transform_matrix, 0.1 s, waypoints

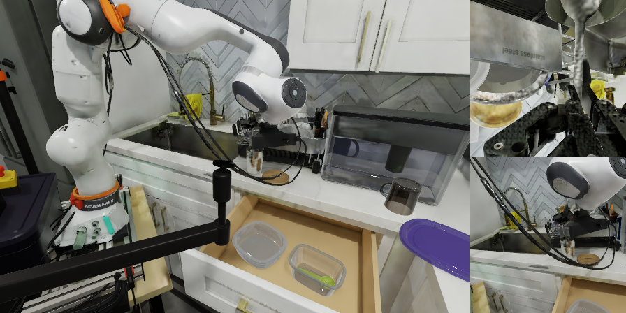R 543 -88 411, 22 84 -50, -97 26 0, 11. Camera 110 -771 664, 42 80 -42, 89 -46 0
matrix: -0.130 -0.967 0.220 0.543 -0.478 0.256 0.840 -0.088 -0.869 0.004 -0.496 0.411; gripper: 0.011

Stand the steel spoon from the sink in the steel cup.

matrix: -0.130 -0.967 0.219 0.543 -0.483 0.254 0.838 -0.090 -0.866 0.003 -0.500 0.377; gripper: 0.000
